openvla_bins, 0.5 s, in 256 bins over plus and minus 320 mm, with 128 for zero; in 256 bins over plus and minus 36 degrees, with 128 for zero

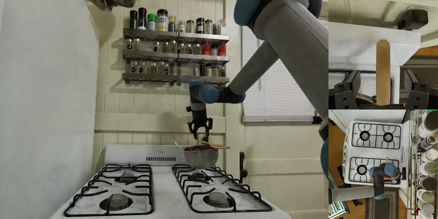R 204 143 924, 15 95 26, 97 -19 15, 54. Camera 229, 2 -100 8

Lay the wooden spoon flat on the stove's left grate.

130 136 128 128 127 128 127
